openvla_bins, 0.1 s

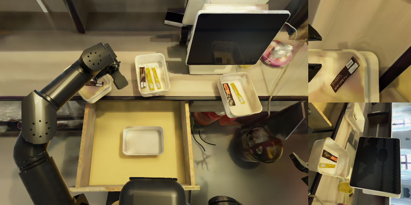R 525 145 664, -48 -68 56, 87 -45 20, 105. L -257 -163 883, -39 5 92, -75 57 -34, 39. Camera 867, 2 -37 -93

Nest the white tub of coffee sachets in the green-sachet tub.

128 128 128 128 128 128 255 127 129 132 128 128 128 97
